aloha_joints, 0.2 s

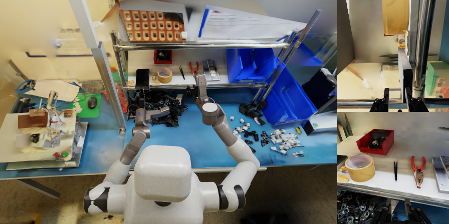R joints 47 39 -31 -116 83 53 -50, 575 -157 317, 91 21 -34, 23 -97 0, 24. L joints -20 9 31 -112 95 32 -41, 581 114 284, 100 3 0, 0 0 -100, 30. Camera -140 -3 1133, 56 -2 -83, -2 -100 1
[-0.351, 0.151, 0.540, -1.953, 1.667, 0.565, -0.718, 0.42, 0.813, 0.681, -0.533, -2.018, 1.443, 0.924, -0.872, 0.35]

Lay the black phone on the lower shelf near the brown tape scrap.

[-0.412, 0.148, 0.534, -1.881, 1.619, 0.562, -0.697, 0.42, 0.813, 0.681, -0.533, -2.018, 1.443, 0.924, -0.872, 0.36]
